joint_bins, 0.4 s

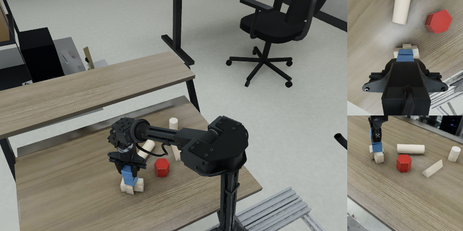R joints 23 7 20 1 63 62, 279 122 85, -1 0 -100, -63 -78 0, 30. Camera -143 193 668, 66 -32 -68, -42 -91 1

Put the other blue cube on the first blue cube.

128 126 131 128 123 129 255
